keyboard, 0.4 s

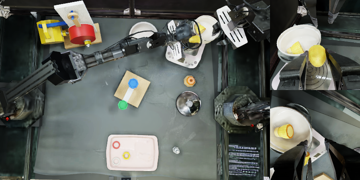R 337 736 271, 1 100 -2, 43 -2 -90, 31. L 253 758 275, 93 33 18, 20 0 -98, 33. Camera 860, 1 100 9, 100 -1 0

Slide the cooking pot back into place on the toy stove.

R> x1 L> x33
